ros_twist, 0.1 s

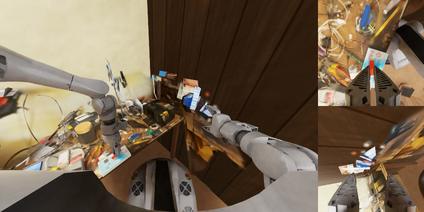R 187 -253 257, 94 0 -35, -35 1 -94, 119. L 91 284 47, -9 6 -99, -50 -87 -1, 14. Base. Camera -235 25 573, 87 0 -50, 0 -100 0

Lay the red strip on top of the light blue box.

right_twist: {linear: {x: 0.000, y: 0.000, z: 0.000}, angular: {x: 0.00, y: 0.00, z: 0.00}}
right_gripper: {position: 0.119}
left_twist: {linear: {x: 0.001, y: -0.005, z: -0.003}, angular: {x: -0.03, y: 0.01, z: 0.03}}
left_gripper: {position: 0.033}
cmd_vel: {linear: {x: 0.000, y: 0.000}, angular: {z: 0.00}}
